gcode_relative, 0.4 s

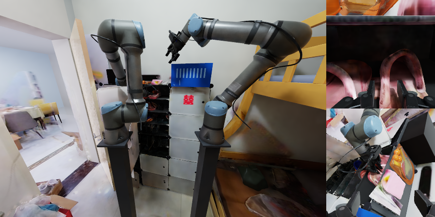R 356 -33 526, 48 57 -67, 67 26 70, 88. L 587 154 206, 95 -26 -15, -26 -96 0, 40. Camera -562 6 387, 95 0 -30, 0 -100 0

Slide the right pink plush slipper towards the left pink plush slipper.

T1 G91 G1 X0.0 Y0.0 Z0.0 A0.0 B0.0 C0.0 S87.3
T2 G91 G1 X-20.9 Y6.7 Z8.8 A0.8 B2.0 C0.6 S39.8
